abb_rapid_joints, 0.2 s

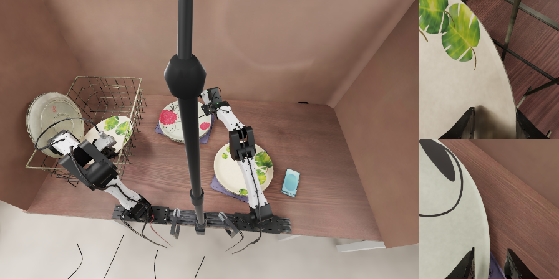R joints 23 152 135 -28 -2 -18, 622 23 78, 64 30 -70, 58 -79 20, 20. L joints 57 100 74 -75 40 113, 238 428 141, 46 -47 -76, -75 -66 -5, 28. Camera -180 -30 964, 54 2 -84, 8 -100 2
T_ROB_R: MoveAbsJ [23.5,151.6,135.4,-28.3,-1.5,-18.4], vmax, fine, tool0;
T_ROB_R: g_MoveTo 20.3;
T_ROB_L: MoveAbsJ [56.9,100.3,74.5,-75.4,40.0,113.0], vmax, fine, tool0;
T_ROB_L: g_MoveTo 27.5;

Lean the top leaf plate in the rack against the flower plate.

T_ROB_R: g_MoveTo 19.6;
T_ROB_L: MoveAbsJ [57.5,96.8,77.5,-77.0,42.1,113.1], vmax, fine, tool0;
T_ROB_L: g_MoveTo 23.2;
